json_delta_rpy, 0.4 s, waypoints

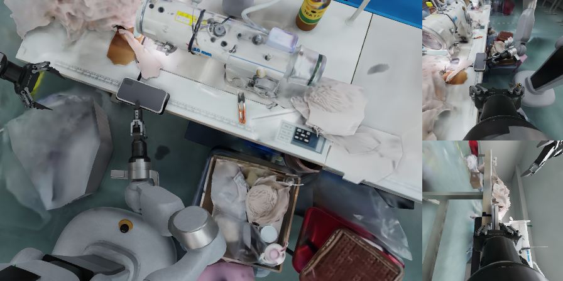R 579 4 14, 92 39 0, 0 -1 100, 28. L 510 202 131, 0 -60 -80, -100 0 0, 96. Camera 381 -317 1211, 14 5 -99, 33 -94 0

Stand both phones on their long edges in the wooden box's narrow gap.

{"right": {"position": {"x": -29.5, "y": -13.4, "z": 21.9}, "rotation": {"roll": 2.8, "pitch": 3.7, "yaw": -3.4}, "grip": 0.00}, "left": {"position": {"x": 0.1, "y": 0.3, "z": 0.3}, "rotation": {"roll": -0.2, "pitch": -0.5, "yaw": 0.3}}}
